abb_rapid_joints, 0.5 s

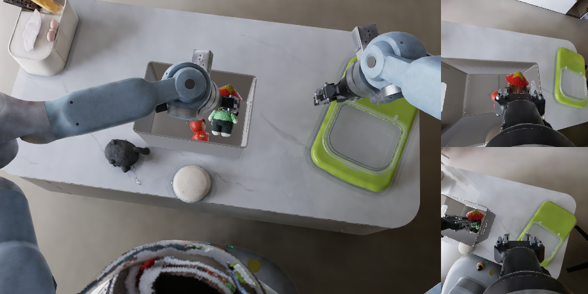R joints 64 52 -118 97 140 -38 16, 515 -216 198, 16 13 -98, 31 -95 -8, 55. L joints -7 -56 56 -96 -135 23 -60, 506 20 104, 28 -24 -93, -7 -97 23, 54. Camera 98 -18 1078, 29 4 -96, 14 -99 0
T_ROB_R: MoveAbsJ [63.8,51.6,-118.5,96.5,139.5,-38.0,15.8], vmax, fine, tool0;
T_ROB_R: g_MoveTo 54.8;
T_ROB_L: MoveAbsJ [-7.0,-56.1,56.0,-95.7,-134.7,22.9,-59.7], vmax, fine, tool0;
T_ROB_L: g_MoveTo 53.7;

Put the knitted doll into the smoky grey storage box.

T_ROB_R: g_MoveTo 55.9;
T_ROB_L: MoveAbsJ [-3.8,-58.0,57.9,-90.9,-130.3,22.2,-55.2], vmax, fine, tool0;
T_ROB_L: g_MoveTo 13.4;
